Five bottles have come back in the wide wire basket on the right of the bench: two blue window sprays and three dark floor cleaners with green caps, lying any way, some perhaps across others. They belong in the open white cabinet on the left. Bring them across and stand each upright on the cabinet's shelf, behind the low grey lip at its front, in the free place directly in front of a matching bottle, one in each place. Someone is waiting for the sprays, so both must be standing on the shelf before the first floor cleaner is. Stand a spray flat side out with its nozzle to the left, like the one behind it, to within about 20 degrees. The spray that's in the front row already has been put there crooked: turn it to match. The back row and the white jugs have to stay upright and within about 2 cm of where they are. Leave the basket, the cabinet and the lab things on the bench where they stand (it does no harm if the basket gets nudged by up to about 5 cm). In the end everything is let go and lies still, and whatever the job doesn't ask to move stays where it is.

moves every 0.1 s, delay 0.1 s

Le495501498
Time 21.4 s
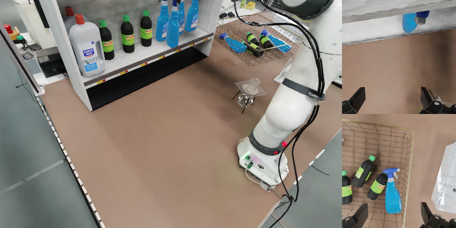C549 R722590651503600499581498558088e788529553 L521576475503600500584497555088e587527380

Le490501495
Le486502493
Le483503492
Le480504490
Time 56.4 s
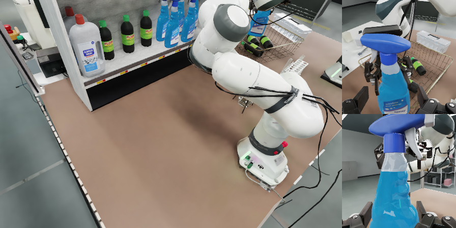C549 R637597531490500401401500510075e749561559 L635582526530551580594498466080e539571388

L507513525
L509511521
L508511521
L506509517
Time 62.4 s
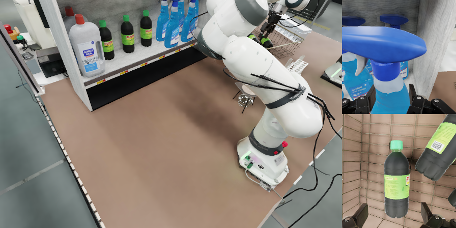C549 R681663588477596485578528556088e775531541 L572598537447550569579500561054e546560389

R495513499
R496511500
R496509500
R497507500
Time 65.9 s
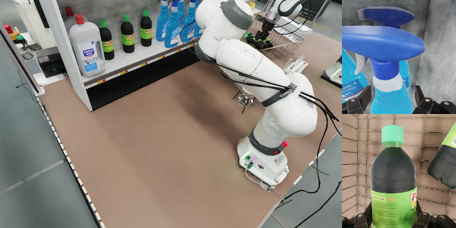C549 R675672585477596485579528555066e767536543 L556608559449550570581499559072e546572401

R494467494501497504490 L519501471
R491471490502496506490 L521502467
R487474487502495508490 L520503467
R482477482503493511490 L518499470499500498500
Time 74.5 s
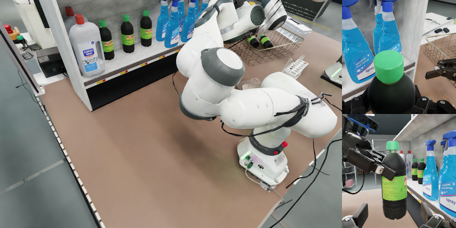C549 R592621514410501456456502590088e746552529 L569611505486551585598498517065e530582343

R524507524494506490500 L472498482500495500490
R522509524494508488500 L472499481501495500490
R521508524493508488500 L473499481501495500490
R522508525493508487500 L472499482500495500490
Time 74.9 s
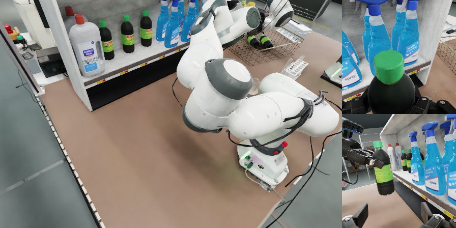C549 R602624525407513466469517593088e753544531 L555611497478551583596498527065e532583332

R522508526493508487500 L472498483500495501490
R522508526493508487500 L473498483500495501490
R522508524493508488500 L472499481501495500490
R522509524493507488500 L471499481501495500490e511498478
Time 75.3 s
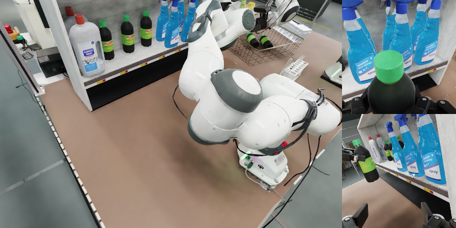C549 R610627535407525475483530594088e759540531 L545611490472551581594499534065e535584324

R521509525493507488500 L471499481501495500490e512497479
R521508524493507487500 L472499482500495500490
R522508524493508487500 L473499483500495500490
R522508524493508487500 L473498483500495500490
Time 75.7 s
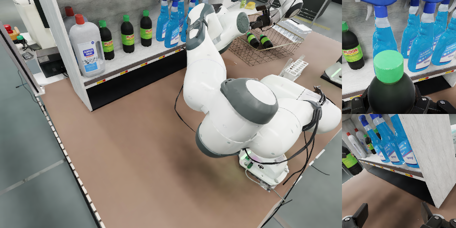C549 R618631546410539483500541591088e763536532 L532611482465551579591498541065e540583315

R522508525493508487500 L472498483500495500490
R521509524493507487500 L472499483500495500490
R521508524493507487500 L471499483501495501490
R522509524493507487500 L472499482501495501490
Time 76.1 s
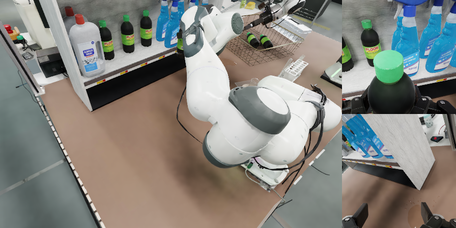C549 R627634557417554488520549585088e766534534 L520611475458551575587499549065e544583309

R522509525493508487500 L472499482501495500490e510499488
R522508524493508487500 L471499483500495500490e510498489
R522508524493508487500 L471499484500496500490
R522508524493507487500 L472499484500496500490
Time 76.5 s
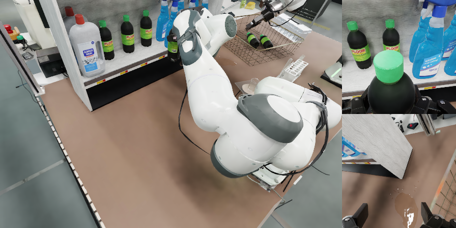C549 R636638568426567492539552576088e769533535 L508611467452551572583499556065e548583304

R522508525493507487500 L472500483500495500490
R522508525493508487500 L471499482500495500490
R523508525493508487500 L472499483500495501490
R522508524493508487500 L471499483501495500490
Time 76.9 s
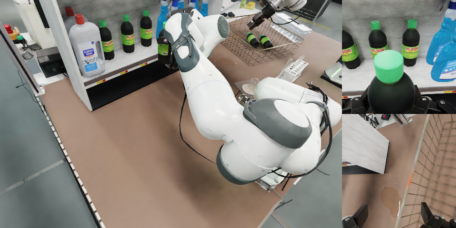C549 R645641579438578492557551565088e771532537 L496611460446551567578500563065e551584301

R522508525493508487500 L471500483501495500490
R521507525493508487500 L471499483501495501490
R520508525493508487500 L473499484500496501490e504498497
R520508527494508487500 L476499486500496501490e503497498
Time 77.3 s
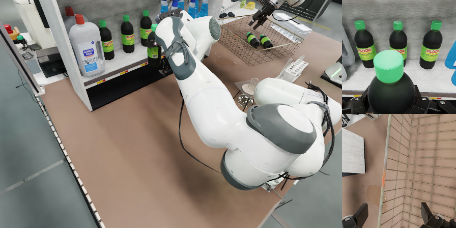C549 R654644589452587490573546551088e771532538 L484612452441551563572499569065e553585299

R520508526494508487500 L476499486500496500490
R520508525493508487500 L478500488500496500490
R520508526493507487500 L479500488501496500490
R520508527493507487500 L482500490500497500490
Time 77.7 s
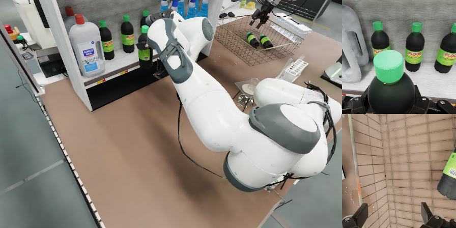C549 R664648601469594485587534536088e768535543 L473612446436551558567499574065e554584298

R520507527493508487500 L483499490500497501490
R520507526493508487500 L485499491
R520507527493508487500 L485500491500498500490
R520507526493508487500 L487500493501498500490
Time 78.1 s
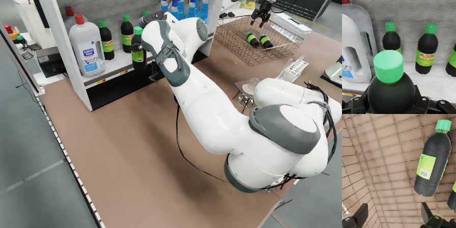C549 R673651612484596477595521521088e762541548 L466612441434550555564500577065e554584298

R519507526494507487500 L490500495
R518509523494507488500 L492500497500499501490
R516511520494507489500e490522523 L492499496500498501490e500497501
R513516513496505492500e493518519 L495499498
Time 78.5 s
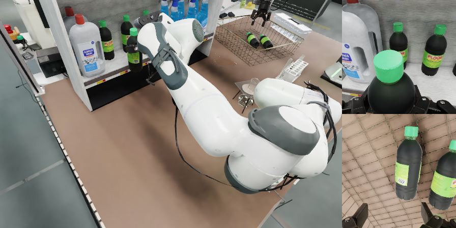C549 R680655620496595470599507511088e757548554 L463612439433550554562500578065e554585298

R509519508497503494500
R505520500499502496500
R502519497
R501516497
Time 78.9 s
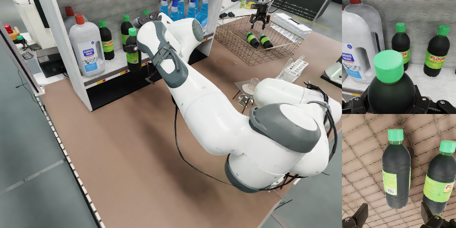C549 R684662622502594466600500506088e755554559 L462612439432550553562500579065e554584298

R500514496
R500511497
R500509498
R500507498
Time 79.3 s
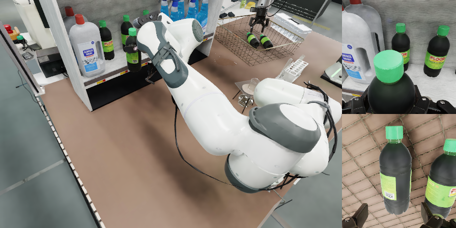C549 R684668621502594467600500506088e754555559 L462612439432550553562500579065e554584298

R500508498
R499508498
R500508498
R500507499
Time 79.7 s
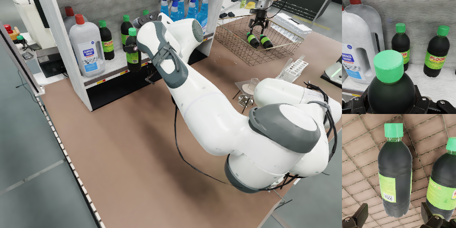C549 R684670620502594467600500506088e753555559 L462612439432550553562500579065e554584298

R500504500
R499502500
hold
hold
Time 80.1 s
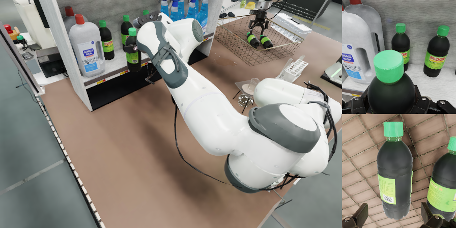C549 R684671619502594467600500506088e753555558 L462612439432550553562500579065e554584298

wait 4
R501501501503500500500 L494501503
R501501502507500500500 L488502505
R501501501514500500500 L479504513500500499490
R501500500518500500500 L475505518
R503502500519500501500 L473503522
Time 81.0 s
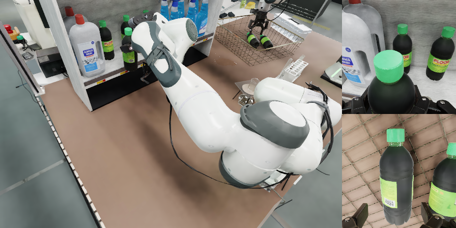C549 R683672621501599483600500506088e754551553 L455613443432550553561500579065e549585303

R504504502518501501500 L474500523
R504510503511501500500 L475499522
R503515500505500499500 L476500523
R502519502 L479504521
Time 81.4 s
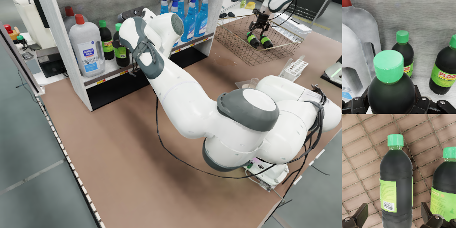C549 R684676620501600500600499506088e754547546 L445613452432550553561500579065e541587313

R500520503 L481506519
R498520500 L487513511
R498520501 L492517505
R499515501 L498518501e499500503
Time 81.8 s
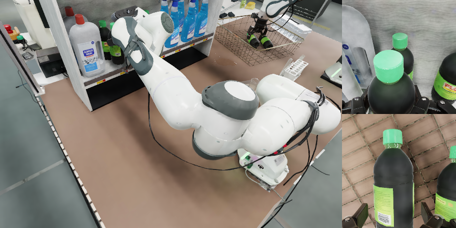C549 R684683621501600500600499506088e751551546 L439618458432551553562500579065e536589320

R499511501 L499513500e500496502
R499504500500500501460 L499506500
R499501500500500501460 L499504500
R500500500500500500460 L500504499500500499514
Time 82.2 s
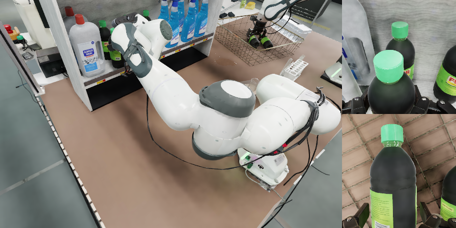C549 R684687621500600501600500505080e749553547 L439622458432550554562500579065e536590321

R500500500500500500460 L500504499500500499514
R500500500500500500460 L500504499500500499514
R500500500500500500460 L501504499499500500507e501494501
R500491500500500500460 L506504495e504492496
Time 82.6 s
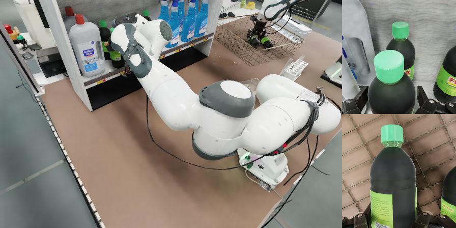C549 R684687621500600501600500505066e750553547 L439622458432550554562499579079e536590320

R500481500 L511503490
R500467500 L521500482
R501460500 L527500476
R501461499 L530500474
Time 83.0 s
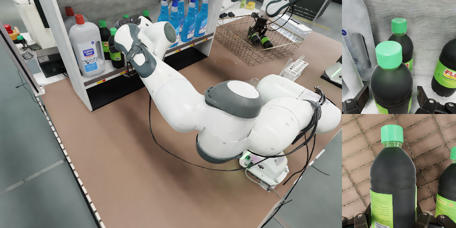C549 R684679621500600500600500505066e752549546 L444623454432550554562499578079e539587316

R500464499500499500490 L529500475
R496467495500497502490 L528500480
R493468493500495504490 L529500482500500499500
R489473488500492506490 L530499490500501499510
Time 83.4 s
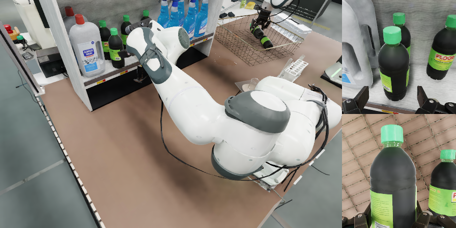C549 R682664619496600500599504510066e759542544 L457621445433550554563499578079e547584305

R486477486500490508490 L530499496499502500510
R481481482500488510490 L531499506499504500506
R479483480500487512490 L531498511499504499500
R477484479499486513490 L531497512500504499500
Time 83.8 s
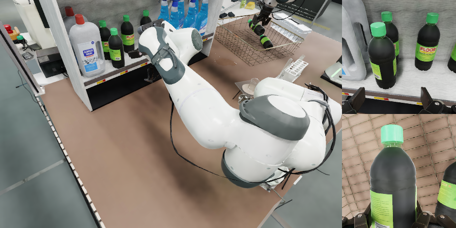C549 R676657613486599499596514524066e764538542 L468620446435550558566500575089e551582301

R476484479499486513490 L531498511499504499500e503500497
R477484479499486512490 L531498510499504500500e503502496
R476483479500486513490 L531498511499504499500
R476483478500486513490 L531498511500504499500
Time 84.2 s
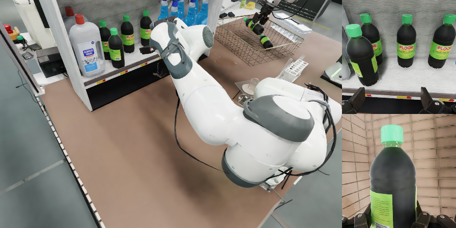C549 R665651603468594492583532546066e768535542 L482618453440550563572499569089e552581301

R476483479500486513490 L531498511500504499500
R476483478499486513490 L531499511499504500500
R475482479499486513490 L530498510499504500500
R476482479499486513490 L530498511499504499500
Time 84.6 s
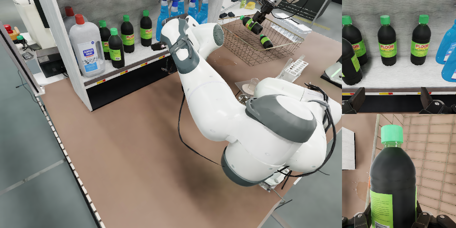C549 R655645594454587483565545561066e770534542 L495616459444549567577500564089e552581301

R476482478500486513490 L531498512499504499500
R476483477500486514490 L531499512499504499500
R476484477500487514490 L531498513499504499500
R476485477500488514490 L530499512499504499500
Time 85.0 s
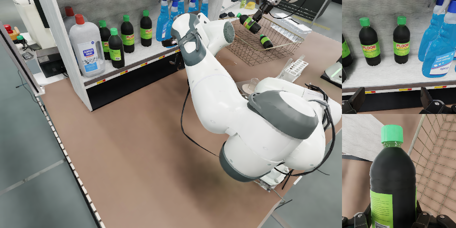C549 R647640585445580475545554571066e770534542 L506614464449550570581499559089e551579303

R476485477501488514490 L530498512499504500500e495501505
R477486475502488515490 L531499512499504500500e494502506
R477485475502489515490 L531498512499504499500
R478487476503490516490 L530499512499504499500
